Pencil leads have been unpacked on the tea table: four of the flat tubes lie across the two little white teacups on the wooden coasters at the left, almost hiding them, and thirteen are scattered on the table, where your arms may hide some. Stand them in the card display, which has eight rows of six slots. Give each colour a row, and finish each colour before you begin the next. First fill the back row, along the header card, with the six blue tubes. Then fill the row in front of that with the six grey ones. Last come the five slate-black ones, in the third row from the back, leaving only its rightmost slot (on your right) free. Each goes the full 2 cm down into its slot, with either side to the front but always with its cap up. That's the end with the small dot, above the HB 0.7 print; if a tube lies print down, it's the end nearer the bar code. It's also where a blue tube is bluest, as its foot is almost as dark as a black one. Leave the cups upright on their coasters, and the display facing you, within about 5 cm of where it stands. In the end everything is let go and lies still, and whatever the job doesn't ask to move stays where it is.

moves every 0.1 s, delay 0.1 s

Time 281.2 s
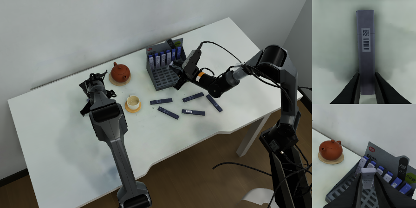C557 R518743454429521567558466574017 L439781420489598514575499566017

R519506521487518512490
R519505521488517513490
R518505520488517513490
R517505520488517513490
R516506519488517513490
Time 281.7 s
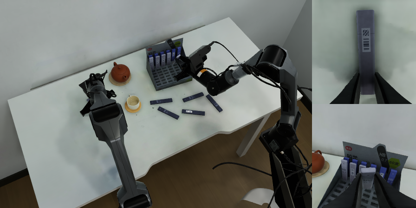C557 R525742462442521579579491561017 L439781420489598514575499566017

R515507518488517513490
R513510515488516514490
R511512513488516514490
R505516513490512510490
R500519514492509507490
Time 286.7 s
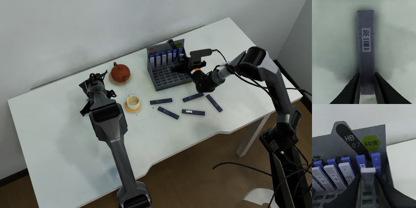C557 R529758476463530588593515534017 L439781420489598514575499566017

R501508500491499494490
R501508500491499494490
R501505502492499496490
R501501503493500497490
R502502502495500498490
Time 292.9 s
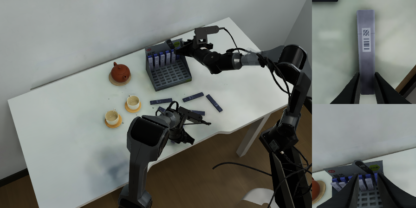C557 R531725469462540583593517534026 L521780384507599514588501452017

R512467493504500506500 L504504500
R512469493504500505500 L503502500
R509480495502500503500 L503501499
R508484495502499502500 L503501499501501499515
R508486495502500502500 L503501499501501499515
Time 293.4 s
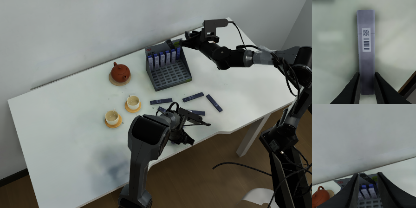C557 R534712468459533585591523535026 L521781384507599515588501452018

R507486495502500503500 L503501499501501499511
R506487496 L502500499
R505489496501499502500
R505491497
R504492497501499501500
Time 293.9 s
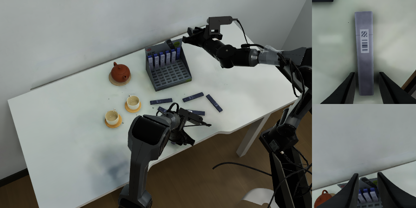C557 R536706467458529586590525535026 L521781384508598516588501452031

R504493496501499501500
R503494496
R502496496
R502499497
R501501497
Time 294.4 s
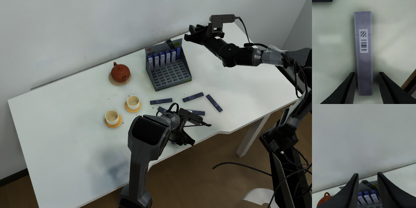C557 R537703466458527586590526536026 L521781384508598516587500452031

R501501498
R501501498
R501501498
R500501497
R500502498
hold
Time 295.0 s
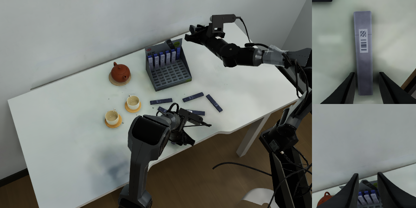C557 R537703466457527586590526536026 L521781384508598516587500451031

hold
hold
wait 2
R499514495495499503507 L500494500
R498528490490497505507 L500488500
R498535487487497506500 L500484501
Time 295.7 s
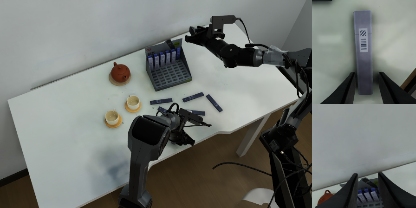C557 R537706465456529585589528536030 L521781383508598516587500451031

R497538485485496506500 L492475502501496499500
R498538485484497506500 L485467505503492498500
R499535486485497506500 L482466506504490498500
R499534486485497505500 L475469505505488498500
R499534485485497505500 L468471502504488498500
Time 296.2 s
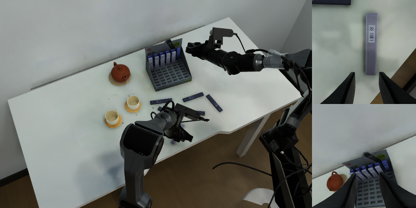C557 R537721458449543575584543532031 L517770383509598518590500456031

R498533485485498504500 L467473502504488499500
R498533484484498504500 L465473501505488499500
R498535484483498503500 L464472500505488499500
R499535484484498503500 L465473500505489500500
R498536483483499502500 L465473500505488500500
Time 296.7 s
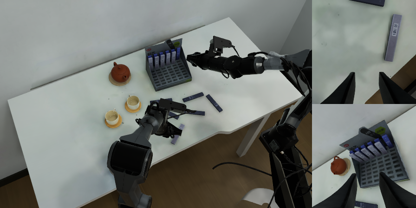C557 R536733451443554562580555525031 L505759382508596525596500471031

R498536482483499501500 L464472499505488500500
R498534483483499500500 L465473499505488500500
R499533482483499500500 L464473498505488500500
R499532481482499500500 L464472497506488501500
R499530481483499500500 L466472497506489501500
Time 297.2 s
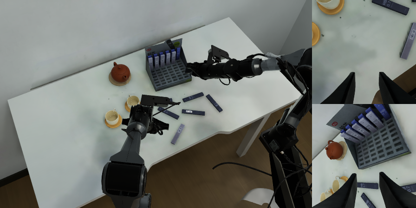C557 R535744443441565547578561513031 L492749381504594533599500488031

R499532478480499499500 L477480500504492501500
R498534474477500498500 L487488502503496501500
R498535470475500497500 L494492504
R497533468474500495500 L496493505
R497529468474501494500 L496493505
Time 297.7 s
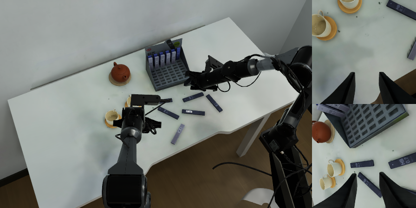C557 R534755432441576525578562496031 L486745379501594535600501496031

R495525470475501494500 L496494505
R494522470476502493500 L497494505
R493520468476501493500 L498496503
R493518468476502491500 L498497502
R493516466476502491500
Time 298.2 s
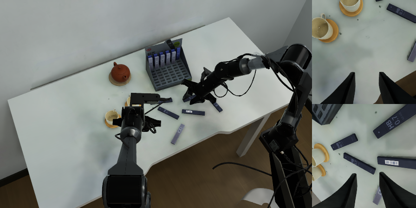C557 R533764419448585499583550474032 L485743380501593537600501496031

R493515466476502490500
R493514466476501489500
R493512468476502488500
R493511469477502488500
R496508479484502491500
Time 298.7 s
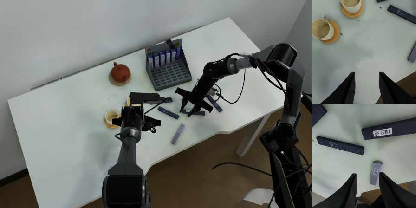C557 R530768406459587472587528459032 L485743380500593537600501496031

R497508481484502491500
R496508481483502490500
R496507485486501492500
R498509489488501493500
R499512492490501494500
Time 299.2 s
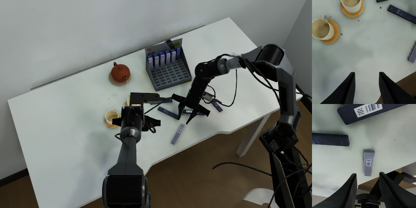C557 R529770399468584455589509455032 L485743380500593537600501496031

R498512494491502494500
R498512496493502496500
R498511498496502497500
R498511499497502499500
R498511500
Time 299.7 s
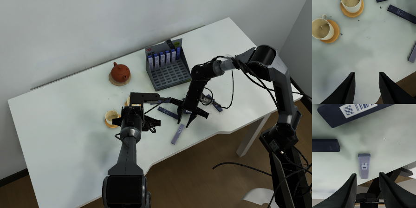C557 R529774397473581449589501454032 L485743380500593537600501496031

R498510501
R498509502
R499507502
R499506502
R499505502
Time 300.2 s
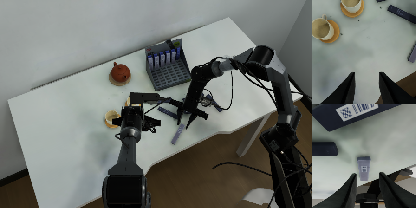C557 R529775397472581448589501454032 L485743380500593537600501496031

R499506502
R499505502
R499503501
hold
hold
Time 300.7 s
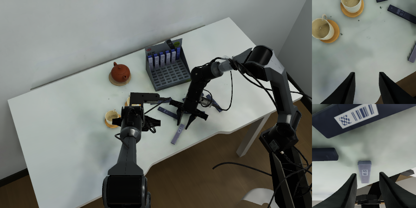C557 R529777397472581448588500453032 L485743380500593537600501496031

hold
R498502502
R497503503
R497506503
R497507502
R498505501
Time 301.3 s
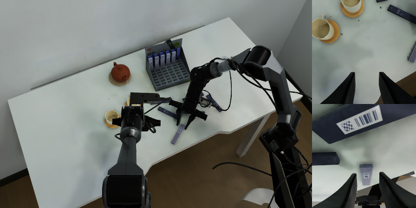C557 R528778397472581448588499453032 L485743380500593537600501496031

R498505501
R498505501
R499503501
R499502501
R499502501
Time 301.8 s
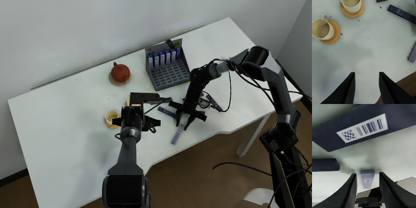C557 R528780397472580448588500453032 L485743380500593537600501496031

hold
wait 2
R500502501500500500478
R500501501500500500478
R501501500500500499488
R502501499500500499493
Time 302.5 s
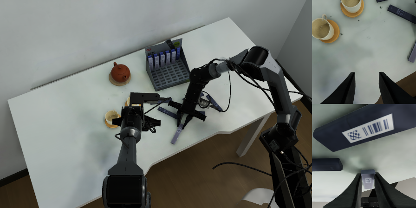C557 R527780398471580448588501452018 L485743380500593537600501496031

R502501499500500499493
R502501499500500500493
hold
R502501499
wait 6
R501491500
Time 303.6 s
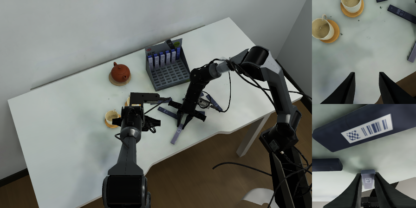C557 R527780398471580448588501452018 L485743380500593537600501496031

R501482500
R501475503505498502490
R499468506509497505490
R497466514515497509490
R497470522519497512490
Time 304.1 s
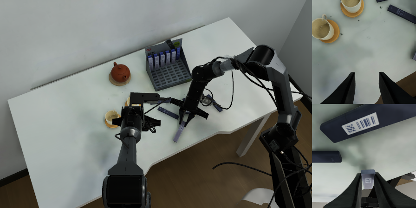C557 R529776400471583453588504454017 L485743380500593537600501496031

R497473529522497513490
R497474533523496513490
R498475537523496513490
R498476540524497513490
R499477541525497512490
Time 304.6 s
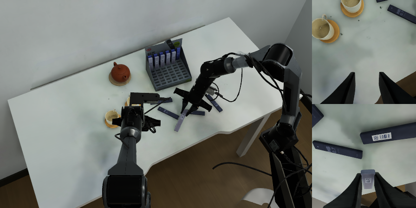C557 R531769410461589475588528462017 L485743380500593537600501496031

R498477542525497511490
R498475542525497511490
R498474542526497511490
R499471542526497510490
R498469542526498509490
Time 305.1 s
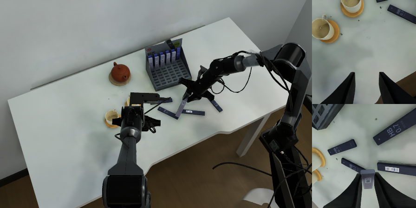C557 R533765425451587502585548479017 L485743380500593537600501496031

R498466541526499509490
R498465540527499508490
R499466540527499506490
R499466539527500505490
R499470538527500503490
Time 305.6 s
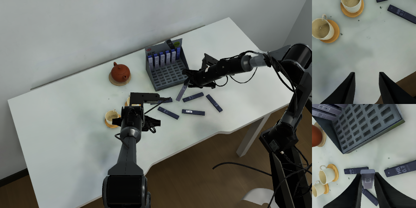C557 R534757440445578529582558499017 L485743380500593537600501496031

R499472537528500502490
R499474536528501500490
R498477535527502498490
R498480533526503497490
R497483530526503496490
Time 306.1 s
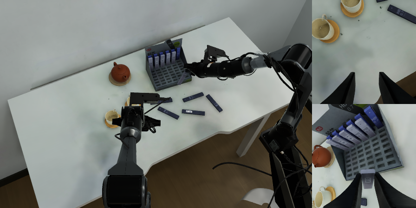C557 R536751454447564555583553519017 L485743380500593537600501496031

R496483528525503495490
R496482528525503495490
R496480526525504494490
R495477526525504495490
R493476524526505495490
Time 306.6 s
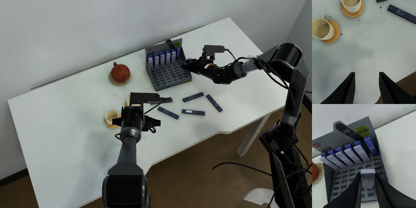C557 R537750464455549575589534531017 L485743380500593537600501496031

R492476522526505495490
R491482521521504496490
R490488521516503498490
R489495521510502500490
R488497520507500502490
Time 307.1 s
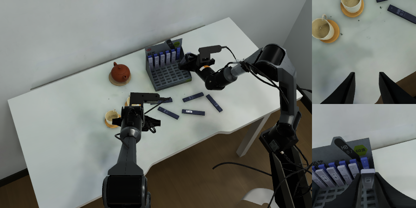C557 R536749471463531587593516533017 L485743380500593537600501496031

R489495517505500503490
R490494515503500504490
R490494512503500504490
R490494511503500504490
R491493510503500504490
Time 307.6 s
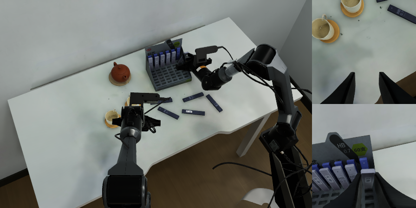C557 R534753475463530588593514534017 L485743380500593537600501496031

R492492509503500505490
R492492509503501505490
R492493509502501505490
R492493509502500504490
R493492507502500504490
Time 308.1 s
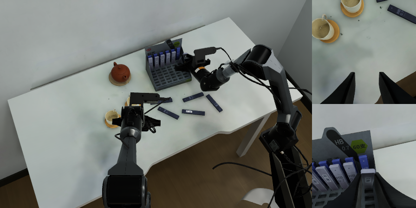C557 R533756477463529588593514534017 L485743380500593537600501496031

R494491506502500504490
R494491505501500503490
R494491505501500503490
R494491505501500503490
R494491505501500503490
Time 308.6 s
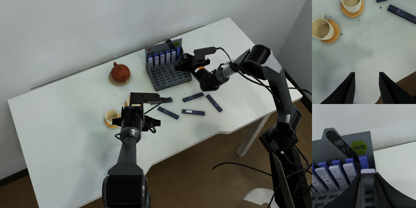C557 R533756477463528589593514534017 L485743380500593537600501496031

R495492504
R497495502
R498497501
R499498500
R499498500
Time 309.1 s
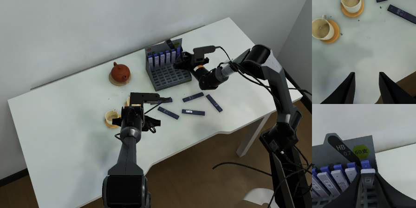C557 R532754478462527589593516534017 L485743380500593537600501496031

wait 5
R499504502
R498508504500501499490
R499512503
R500514501499500498490
R502512499
R503509498499500498490
R503508497
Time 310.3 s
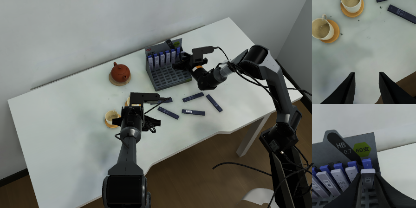C557 R531756479462527589592516535017 L485743380500593537600501496031

R503508496
R503508495
R504508494498500497490
R506508492498500497490
R507508491498499497490
R509508493498500497490
R510507496498501497490
R509507498498501497490
R509507500499501497490
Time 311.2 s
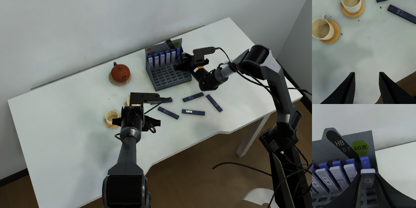C557 R532756478462528588593516535017 L485743380500593537600501496031

R509510499497501496490
R510513499496501495490
R508513498495500493490
R507513498494500492490
R506513499493500492490
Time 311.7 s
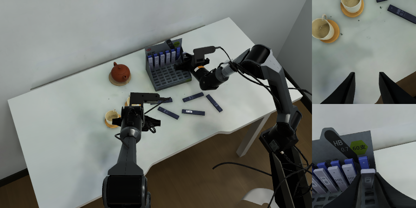C557 R533756478463529588593514535017 L485743380500593537600501496031

R504513499492500493490
R504513499491499493490
R504514499491499493490
R504511500493499494490
R504508501494500495490
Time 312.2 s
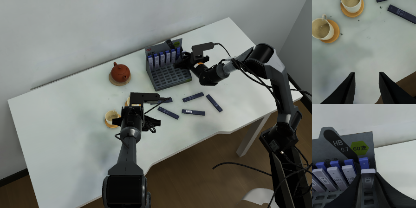C557 R532756479463536586593511535017 L485743380500593537600501496031

R504509500495500496490
R505509500496501497490
R505509499497501498490
R505510499497501498490
R505510498497500498490
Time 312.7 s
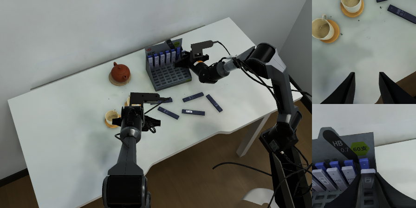C557 R532756480464539585593510535017 L485743380500593537600501496031

R505509499497500498490
R505509499497501498490
R503507498
R502504498
R501503498
R500502498
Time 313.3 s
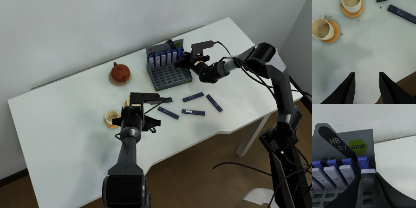C557 R533757480465541584593510534017 L485743380500593537600501496031

R500502498
R500502499
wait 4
R496504502496500496490
R492507504493501493490
R488508506490501491490
R487509507489500491490
R486509505490498494490
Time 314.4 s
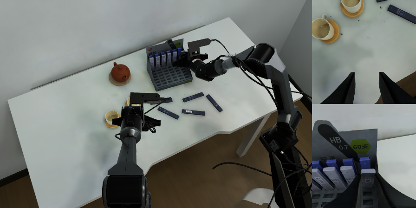C557 R531758481470548582595504532017 L485743380500593537600501496031

R486508502492497496490
R488504501495498499490
R489502501497498501490
R490502500498499502490
R491502499498498503490
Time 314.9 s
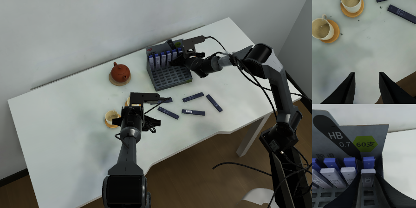C557 R529761483473556579595499532017 L485743380500593537600501496031

R492502499498499503514 L510503512501506498500
R493502499498499503509 L520506523501513497500
R493502499498499502505 L523508527502515496500
R494494502 L527509531503516495500
R496488504502501503500 L530510534504516495500
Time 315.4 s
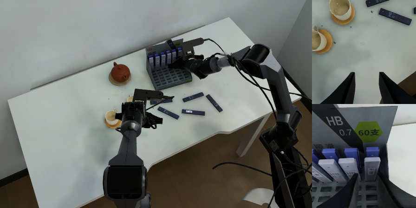C557 R529765481472559576594501533026 L489745386507593537599499484031

R498489503503500502500 L530509532504515495500
R502489497 L531510533504516496500
R504488492 L532510533505517495500
R507488489 L530510531505516496500
R509484485502501500500 L531511531505516496500
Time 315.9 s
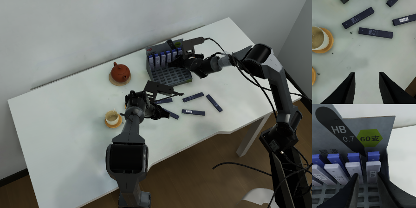C557 R528762481471557577594503533026 L499749398520590537592495462031

R511479482502502501500 L533512532505516496500
R512477483503502502500 L532512530504515496500
R514469489504503504500 L532512529505515495500
R515463496505503506500 L532513529505515495500
R515458500506503506500 L532513529505515495500
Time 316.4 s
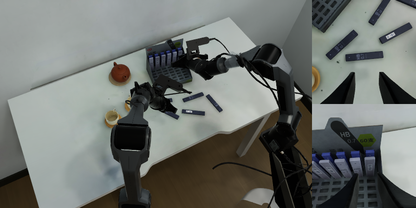C557 R531753475470555578594505532026 L510754410533587536581493442031

R516455502506503506500 L532514528505515496500
R517455502506503506500 L532515526506515496500
R518457502506503506500 L532515524505515495500
R520458503506503506500 L532516522505515495500
R520458503506503506500 L532516522505515494500
